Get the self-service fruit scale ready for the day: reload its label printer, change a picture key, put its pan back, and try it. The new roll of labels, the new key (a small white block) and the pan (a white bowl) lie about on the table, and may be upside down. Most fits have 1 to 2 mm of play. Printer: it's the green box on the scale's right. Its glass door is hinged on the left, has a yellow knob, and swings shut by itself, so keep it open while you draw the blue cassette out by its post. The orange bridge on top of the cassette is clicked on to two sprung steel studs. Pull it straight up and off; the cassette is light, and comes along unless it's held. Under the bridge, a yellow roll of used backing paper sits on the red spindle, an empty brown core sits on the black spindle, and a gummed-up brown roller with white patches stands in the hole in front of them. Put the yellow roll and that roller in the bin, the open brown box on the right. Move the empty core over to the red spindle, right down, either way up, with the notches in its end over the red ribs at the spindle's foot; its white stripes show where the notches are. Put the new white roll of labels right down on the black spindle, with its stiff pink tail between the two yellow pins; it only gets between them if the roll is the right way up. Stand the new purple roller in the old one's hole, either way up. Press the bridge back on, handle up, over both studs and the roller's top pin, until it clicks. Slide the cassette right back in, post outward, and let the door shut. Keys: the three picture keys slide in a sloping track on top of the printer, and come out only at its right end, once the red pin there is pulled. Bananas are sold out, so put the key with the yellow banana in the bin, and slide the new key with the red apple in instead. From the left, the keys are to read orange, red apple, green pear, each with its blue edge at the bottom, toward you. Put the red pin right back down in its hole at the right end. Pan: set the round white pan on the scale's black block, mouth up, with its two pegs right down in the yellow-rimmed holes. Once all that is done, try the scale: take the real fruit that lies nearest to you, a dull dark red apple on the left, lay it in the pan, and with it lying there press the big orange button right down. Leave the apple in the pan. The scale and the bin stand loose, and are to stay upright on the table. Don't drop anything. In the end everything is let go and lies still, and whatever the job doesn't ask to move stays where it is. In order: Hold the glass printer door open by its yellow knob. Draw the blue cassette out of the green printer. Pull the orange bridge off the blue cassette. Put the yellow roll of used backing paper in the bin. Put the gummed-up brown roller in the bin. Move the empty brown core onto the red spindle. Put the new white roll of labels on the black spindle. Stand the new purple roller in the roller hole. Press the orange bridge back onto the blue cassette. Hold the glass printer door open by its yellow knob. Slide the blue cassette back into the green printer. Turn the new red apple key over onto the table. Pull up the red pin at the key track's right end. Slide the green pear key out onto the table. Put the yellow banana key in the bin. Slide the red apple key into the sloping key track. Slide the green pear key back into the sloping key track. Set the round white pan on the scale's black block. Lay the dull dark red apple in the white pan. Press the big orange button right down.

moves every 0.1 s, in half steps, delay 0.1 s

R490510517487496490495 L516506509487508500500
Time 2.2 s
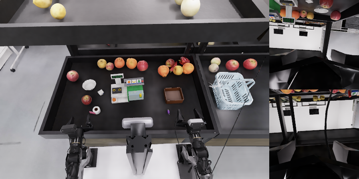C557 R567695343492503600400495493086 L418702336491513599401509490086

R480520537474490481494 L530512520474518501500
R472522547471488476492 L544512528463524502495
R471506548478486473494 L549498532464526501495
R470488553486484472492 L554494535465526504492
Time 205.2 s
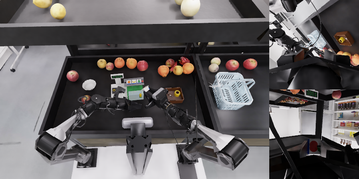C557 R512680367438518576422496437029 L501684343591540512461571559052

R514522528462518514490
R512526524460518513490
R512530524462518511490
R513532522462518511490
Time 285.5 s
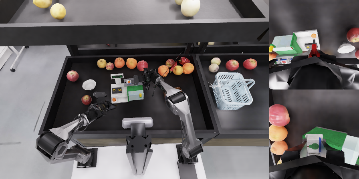C557 R510735422484587546510548413029 L450721366505578562400502506012

R491502498
R496502499
hold
hold
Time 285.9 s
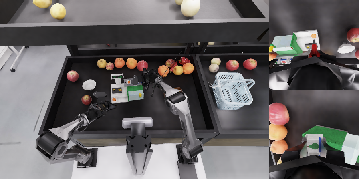C557 R509735422484587546509548413029 L450721366505578562400502506012

R484500498500500500507
R472500497
R470500497
R484500498
R491500498
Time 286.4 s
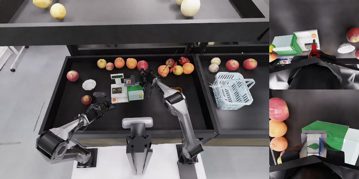C557 R504735421483587547509549413030 L450721366505578562400502506012

R493500500
R490500500
R488500499
R490500497
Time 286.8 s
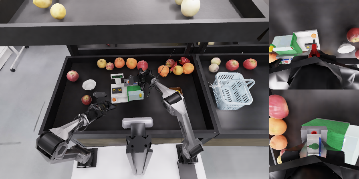C557 R501735421483587547509549413030 L450721366505578562400502506012

R491500498
hold
hold
hold
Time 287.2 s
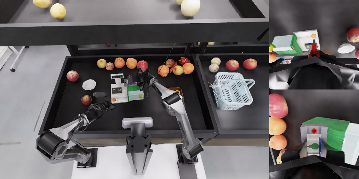C557 R501735421484587546509548413030 L450721366505578562400502506012

hold
R498500499500500500514
R498500499500500500514
R500500500500500500509
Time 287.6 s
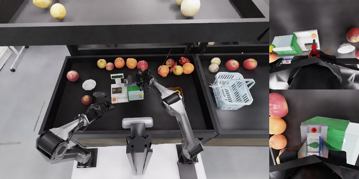C557 R499735420484587546510548413042 L450721366505578562400502506012

R509502504
R511502506
R511502506
R511476488
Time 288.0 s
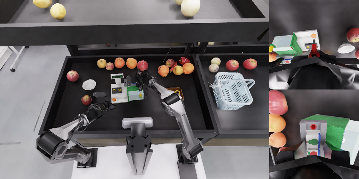C557 R499735420483587546510548413043 L450721366505578562400502506012

R512450471
R509454472
R527462460495508504500
R547478450487514508500
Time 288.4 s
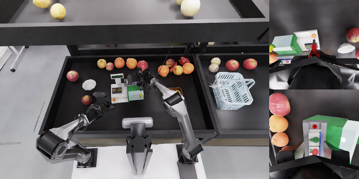C557 R501728417483587547508549413043 L450721366505578562400502506012

R554490445484516508500
R561490448484520511500 L522498517500508507490
R566494449485522514500 L545496534498516513490
R566496449485522514500 L558494543497522518490
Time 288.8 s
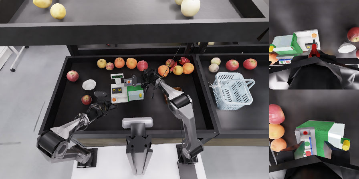C557 R511726409484590541497541409043 L453721369505579561400499510012

R567500448484522515500 L564494545496522519490
R566502445482524514500 L565496546496522519490
R562504447482522514500 L564494545497522518490
R564506445482522514500 L564492545500522517490
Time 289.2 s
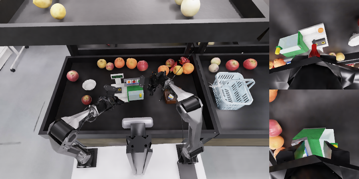C557 R523724401483591537483534408043 L464721378505581559403489523012

R565508444480524513500 L566488545500522517490
R562510444480522513500 L565486544499520514490
R562512441478522513500 L566484545500520513490
R565516436475522514500 L566482545502520511490
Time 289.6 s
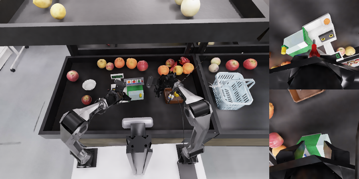C557 R534721394481592534467527409043 L474721386504582557408481535012

R562518434475520514500 L565480544502520511490
R562518431473518512500 L566476545504520511490
R560520430472518514500 L568474546506520509490
R557520430472518514500 L566470545505520506490
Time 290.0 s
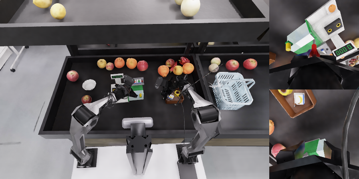C557 R544720387479593530455519412043 L484722394504583556414475544012

R557522428471518516500 L568466546506520505490
R556522425471518516500 L570462547508520503490
R552522427470518517500 L569458544509520502490
R528524443475510514500 L568456543512520501490
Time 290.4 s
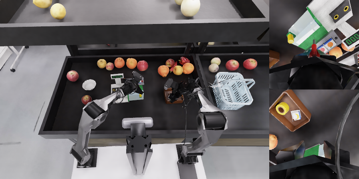C557 R556719379477594527444510418043 L495724402506583556421470553012

R503526460479504512500 L563452540513518500490
R487526470481498508500 L556448535512516497490
R485528474481498508500 L548444529511514496490
R485528474482498507500 L536442519510512493490
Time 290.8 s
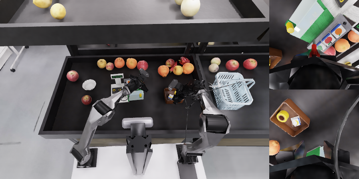C557 R560718376476594525440506420043 L505726410509582556428467561012

R484528475482498507500 L526446515510508493490
R487524480485498506500 L524448515512506491490
R491520486489498504500 L521448516512506491490
R494514491493498502500 L519446514512506491490
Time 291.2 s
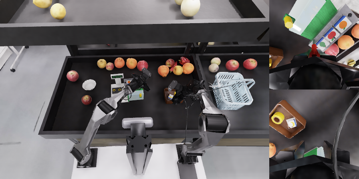C557 R559720374474594521440501420043 L508727412511582556430466563012

R498508496 L519442514512504491490
R498504499 L517440518513504490490
L515440516513504490490
L515440514512504491490
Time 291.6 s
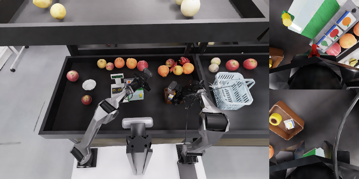C557 R558721374473594519441499420043 L510729414512582556432465564012

L512442511510502490490
L507442508510502490490
L505444506510500490490
L505444506510500490490
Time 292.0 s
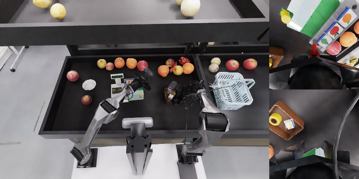C557 R558721374473594519441499420043 L511728415512581557432465565012

L505444506510500490490
L505448506510500490490
L505452504509500492490
L503466502505500494490
L502482501
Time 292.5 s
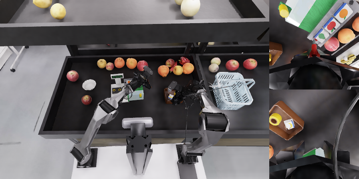C557 R558721374473594519441499420043 L511722416515579560431465563012

hold
hold
hold
hold
L501510506
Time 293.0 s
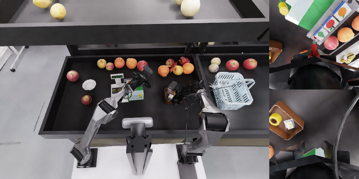C557 R558721374473594519441499420043 L511722416516579560431466563012

L498520509
L498522509
L497526510
L494526511
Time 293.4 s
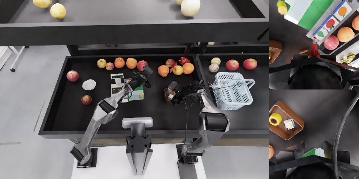C557 R558721374473594519441499420043 L511723417516579560431466563012

L494526511
L496526509
L497530508
L498530506
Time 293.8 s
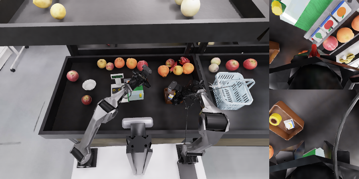C557 R558721374473594519441499420043 L510724419516578560430466563012

L499530504
L500524503
L500518500
L500516500
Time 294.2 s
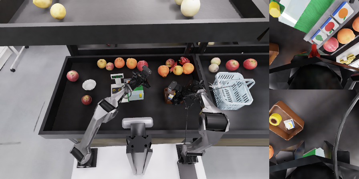C557 R558721374473594519441499420043 L510727419516578560430466563012

L500514500
L500514500
L500514500
L500512500
L500510500
L498508499
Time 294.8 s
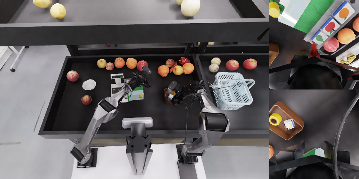C557 R558721374473594519441499420043 L510727420516578560431466563012

L498508499
L498504499
L497504498
L497504498
L498504499
L498504499
L498504499
L498504499
L498504499
L498504499
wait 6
L499502502
L500502503
L502502504
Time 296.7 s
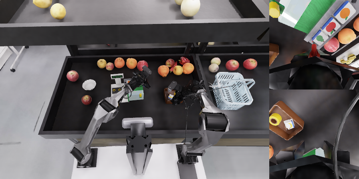C557 R558721374473594519441499420043 L510728420516578560431466563012

L504500505
L505500506
L507500508
L508500509
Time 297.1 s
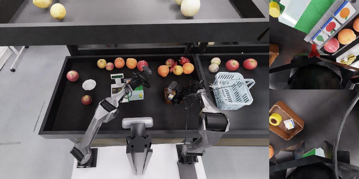C557 R558721374473594519441499420043 L510728420515579559431466563012

L511500508
L508502509
L507504508
L504498505
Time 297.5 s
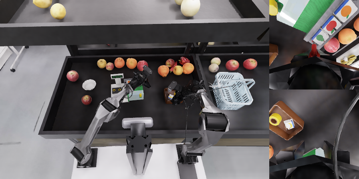C557 R558721374473594519441499420043 L511729421515579560431466564012

L503494502
L503492502
L504492501
L503492502
L503492502
L503492502
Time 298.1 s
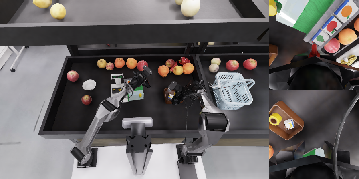C557 R558721374473594519441499420043 L511729421515579559431466564012

L503494502
L502494501
L502494501
L502494501
L503494500
L503496500
L502496501
L502496501
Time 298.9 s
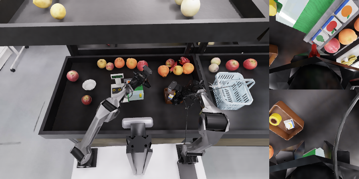C557 R558721374473594519441499420043 L511729421515579559431466564012

L502496501
L502496501
L502496501
L502496501
L502496501
L502496501
L502496501
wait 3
L501500498507504498490
L500504497513506492490
L498506496518508489490
L498508496520508490490
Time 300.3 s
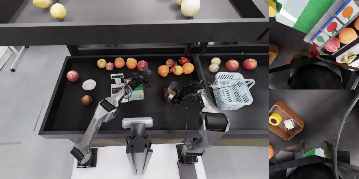C557 R558721374473594519441499420043 L510730421520575563430466563012

L498508496520510490490
L496510495520510490490
L497508498515508494490
L500508500508504496490
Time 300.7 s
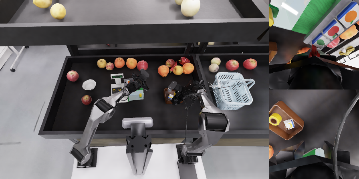C557 R558721374473594519441499420043 L510731420528566569431464562012

L500506500
L499506502
L500504500
L500506500
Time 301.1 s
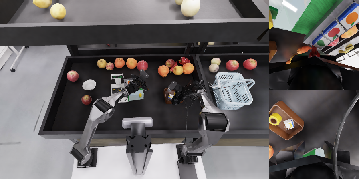C557 R558721374473594519441499420043 L510731420528565570430464562012

L500506500
L499504502
L500504500
L499504502
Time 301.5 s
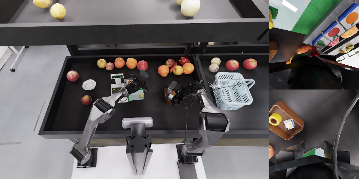C557 R558721374473594519441499420043 L510731420528565570430464562012

L500504500
L500504500500502503517
L500504500500502503517
L499504502499500502512
L497504500
hold
